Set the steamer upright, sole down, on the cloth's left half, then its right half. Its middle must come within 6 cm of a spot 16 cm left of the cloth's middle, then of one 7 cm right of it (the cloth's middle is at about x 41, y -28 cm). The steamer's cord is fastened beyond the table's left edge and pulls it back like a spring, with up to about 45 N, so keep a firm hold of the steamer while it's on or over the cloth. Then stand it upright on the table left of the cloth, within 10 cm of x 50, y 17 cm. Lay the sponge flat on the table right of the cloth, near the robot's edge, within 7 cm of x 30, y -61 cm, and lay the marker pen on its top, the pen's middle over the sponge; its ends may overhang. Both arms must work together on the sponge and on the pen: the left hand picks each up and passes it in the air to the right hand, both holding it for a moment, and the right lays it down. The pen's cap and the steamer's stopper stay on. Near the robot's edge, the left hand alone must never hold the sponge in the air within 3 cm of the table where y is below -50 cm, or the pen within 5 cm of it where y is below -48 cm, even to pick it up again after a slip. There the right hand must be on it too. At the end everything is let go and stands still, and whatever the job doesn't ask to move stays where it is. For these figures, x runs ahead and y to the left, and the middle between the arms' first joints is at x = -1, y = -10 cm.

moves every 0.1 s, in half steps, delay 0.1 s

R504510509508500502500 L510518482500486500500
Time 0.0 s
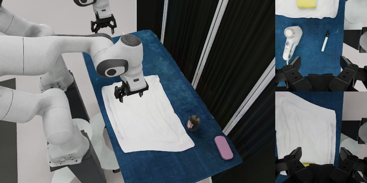C553 R494693386498600499407498463085e386606344 L452691502499600499407499464085e343605460

R508520518513500505500 L522538464500470500500
R511528523517500508500 L531552451502466500500
R511528523517500508500 L532548456500468500500
R511522523517500506500 L527542459500468500500
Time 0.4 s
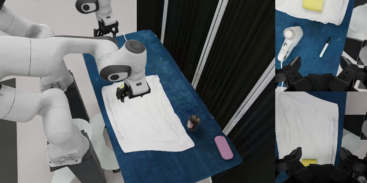C553 R495697390494599510407498463085e390604344 L457699493499600499418499443085e347604460

R510522521517500506500 L527544459500466500500
R509526523517500506500 L528546457502466500500
R511526523517500506500 L530546457500466500500
R511524523517500506500 L528544457500466500500
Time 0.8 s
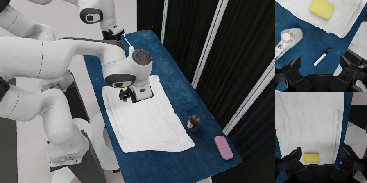C553 R497702395490597522407498464085e396602344 L463708484500600499435499424085e354601460

R511524523517500506500 L528546457500468500500
R511524523517500506500 L528546457502468500500
R511524523517500506500 L530546457500466500500
R511522523517500506500 L530544457500466500500
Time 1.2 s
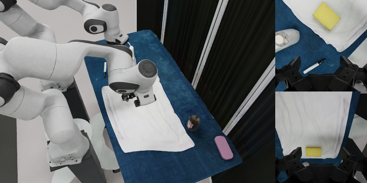C553 R499707399485593534407499464085e404600344 L468718475500600499456499410085e364600461

R512522521517500506500 L530544457500468500500
R512524521517500506500 L528544457502468500500
R513524523517500506500 L528546457500466500500
R513524523517500506500 L529546459500466500500
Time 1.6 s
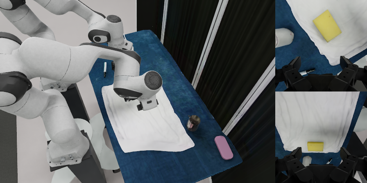C553 R501712404482587545407499464085e412599346 L473727465500600499481499402085e376599463

R513524523517500506500 L529546459500466500500
R512524521517500506500 L526546463502464500500
R511522523517500506500 L524546466502464500500
R512520521515500505500 L520546474502470500500
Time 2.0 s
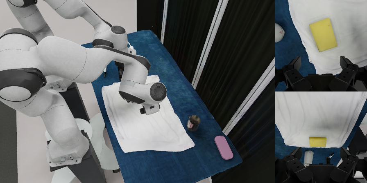C553 R503717408478580556407499464085e421598350 L478737457500600500508500400085e388599467

R511518517513500505500 L517542479500476500500
R509514514511500504500 L514532485500482500500
R508510512510500502500 L508526490500486500500
R506508510506500501500 L505524495500488500500
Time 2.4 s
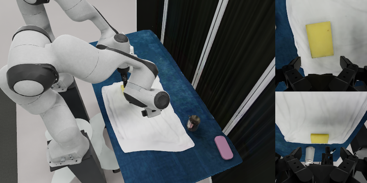C553 R504720411476575562407500464085e428598353 L481744454500600500523500403085e398601472

R503508507506500501500 L503522497500490500500
R503506507 L502518498500492500500
R505506505504500501500 L503514497500494500500
R505504505503498503500 L503516497500494500500
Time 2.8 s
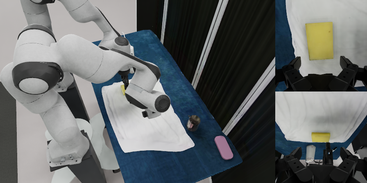C553 R505722412476573564407500464085e431599355 L481747454500600500529500404085e402603474

R505504505505498503500 L503518497500494500500
R505506503 L503516497500494500500
R503504503 L502508498
hold
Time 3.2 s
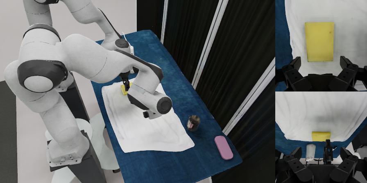C553 R505722413474571566407500464085e433599357 L481750453500600500532500405085e405604476

hold
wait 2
L500518500
L502532500
L502536498
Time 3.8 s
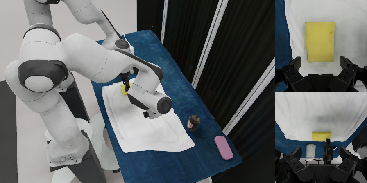C553 R505722413474571566407500464085e433599357 L481753453500600500532500405085e407605476

L504518501
L502510500
L500512500
L500518500
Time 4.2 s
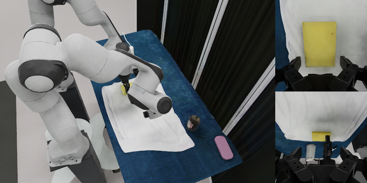C553 R505722413474571566407500464085e433599357 L481757453500600500532500405085e412607478

L502518500
L502514500
L500514498
L500512500
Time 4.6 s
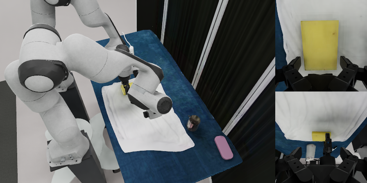C553 R505722413474571566407500464085e433599357 L481760453500600500532500405085e414609479

L502506500
hold
hold
hold
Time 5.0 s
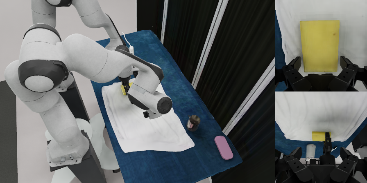C553 R505722413474571566407500464085e433599357 L481761454500600500532500405085e415609479

hold
R497500503 L500500500500498500460
R496500507 L500500500500498500460
R496500511 L500500500500500500460
R496502509 L500498500500500500460
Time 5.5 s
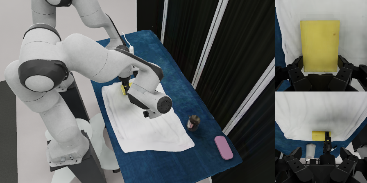C553 R505722414474570566407500463085e433599357 L481761453500600500533500406064e415609479

R494502509 L500498500500500500460
R494502509 L500498500500500500460
R496500511 L498488500500516500460
R496500509 L498476500500532500460
